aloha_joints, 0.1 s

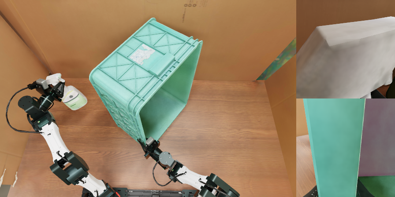R joints 54 84 27 53 5 0, 263 76 204, 67 74 -7, 74 -67 1, 18. L joints 40 111 102 9 62 -12, 490 472 399, 93 -37 0, -36 -91 21, 39. Camera 19 12 1178, 44 3 -90, 3 -100 -2
[0.700, 1.932, 1.778, 0.152, 1.081, -0.208, 0.41, 0.935, 1.472, 0.477, 0.928, 0.093, -0.007, 0.19]

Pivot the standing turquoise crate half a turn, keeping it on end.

[0.700, 1.932, 1.778, 0.152, 1.081, -0.208, 0.00, 0.810, 1.332, 0.339, 0.868, -0.164, -0.007, 0.14]
